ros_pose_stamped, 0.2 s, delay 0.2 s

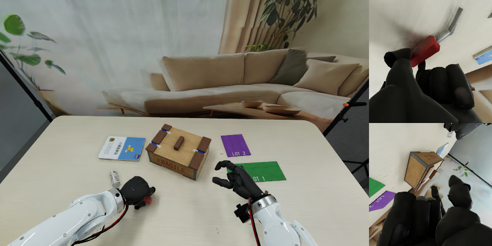R 377 -118 161, 27 96 -5, -94 27 20, 39, tips -13 -129 196, -10 -176 194, -20 -127 109, -5 -129 101, 11 -125 92. L 351 151 13, -9 -34 -94, 96 -26 0, 21, tips -22 121 189, -24 152 183, -33 122 110, -15 126 104, -3 128 97. Camera 82 -11 704, 72 1 -70, 0 -100 -1
right_pose: {position: {x: 0.3766, y: -0.1177, z: 0.1613}, orientation: {x: -0.376, y: 0.618, z: 0.472, w: 0.505}}
right_gripper: {position: 0.0392}
right_thumb: {thumb_x: -0.0131, thumb_y: -0.1289, thumb_z: 0.1963}
right_index: {index_x: -0.0101, index_y: -0.1759, index_z: 0.1935}
right_middle: {middle_x: -0.0197, middle_y: -0.1271, middle_z: 0.1094}
right_ring: {ring_x: -0.0050, ring_y: -0.1293, ring_z: 0.1012}
right_little: {little_x: 0.0109, little_y: -0.1246, little_z: 0.0925}
left_pose: {position: {x: 0.3507, y: 0.1509, z: 0.0129}, orientation: {x: 0.783, y: 0.597, z: -0.139, w: 0.109}}
left_gripper: {position: 0.0207}
left_thumb: {thumb_x: -0.0217, thumb_y: 0.1211, thumb_z: 0.1890}
left_index: {index_x: -0.0243, index_y: 0.1519, index_z: 0.1828}
left_middle: {middle_x: -0.0335, middle_y: 0.1221, middle_z: 0.1098}
left_ring: {ring_x: -0.0148, ring_y: 0.1259, ring_z: 0.1044}
left_little: {little_x: -0.0029, little_y: 0.1282, little_z: 0.0972}

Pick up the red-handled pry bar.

right_pose: {position: {x: 0.3811, y: -0.1114, z: 0.1675}, orientation: {x: -0.355, y: 0.611, z: 0.523, w: 0.476}}
right_gripper: {position: 0.0391}
left_pose: {position: {x: 0.3513, y: 0.1509, z: 0.0412}, orientation: {x: 0.782, y: 0.597, z: -0.140, w: 0.108}}
left_gripper: {position: 0.0000}
left_thumb: {thumb_x: -0.0218, thumb_y: 0.1213, thumb_z: 0.1889}
